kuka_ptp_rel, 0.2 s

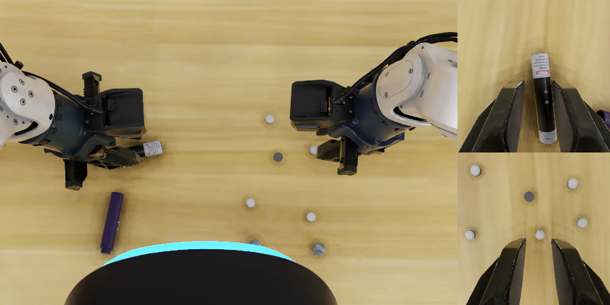R joints -68 -58 97 -3 50 27 34, 263 -97 32, 1 38 -93, 100 -7 -2, 20. L joints -43 53 -68 3 -28 24 -44, 262 85 12, 5 -56 -83, -99 -11 1, 21. Camera 0 1 842, 30 -1 -95, 1 -100 1

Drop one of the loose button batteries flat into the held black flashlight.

L: PTP_REL {A1 -5.38, A2 -2.73, A3 -2.76, A4 -4.58, A5 0.53, A6 13.29, A7 1.19}
L: GRIP(21.1)
